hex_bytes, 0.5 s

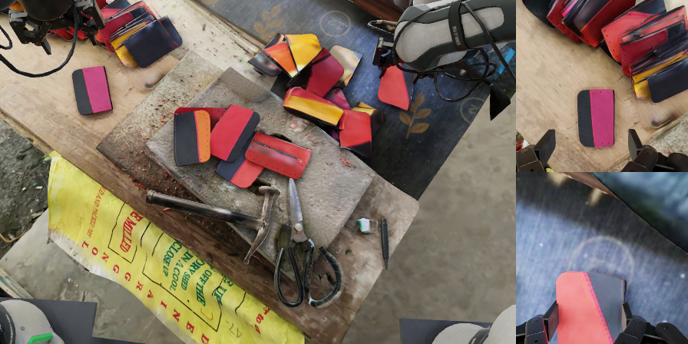R 335 869 567, 0 100 0, 97 0 -24, 67. L -323 751 544, 0 100 0, 97 0 26, 81. Camera 876, 3 93 37, 100 -4 0

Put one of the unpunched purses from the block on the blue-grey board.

8028058028008008000E57848557FC800806814163
